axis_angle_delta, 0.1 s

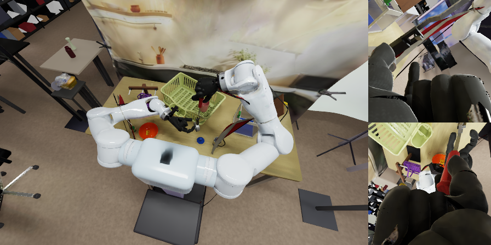R 339 -59 469, -29 9 -95, -26 -97 -1, 15, tips 19 -127 204, 12 -160 187, -4 -126 111, 10 -126 101, 20 -115 89. L 321 -34 276, 51 -77 -38, -84 -55 -1, 36, tips 5 133 199, 13 175 191, -1 135 104, 16 126 89, 28 121 85. Camera -138 -92 1042, 50 12 -86, 24 -97 0

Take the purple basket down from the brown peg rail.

right position: 0.0 0.0 0.0; gripper: 0.0; thumb: 0.0 -0.1 0.0; middle: 0.0 0.0 0.0
left position: -0.5 0.7 0.2; rotation: -0.41 0.73 -0.54 0.2; gripper: 4.0; thumb: 0.1 0.1 0.0; index: 0.0 -0.1 0.0
